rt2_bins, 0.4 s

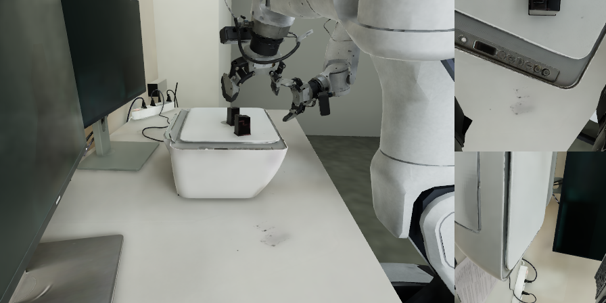R 268 -296 181, 84 48 -26, 23 13 97, 120. L 369 11 262, 19 -39 -90, -89 -46 1, 109. Camera 384 705 393, 5 -93 -36, -100 -6 1

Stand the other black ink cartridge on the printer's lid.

0 128 128 128 128 128 128 1 126 138 133 128 128 129 0
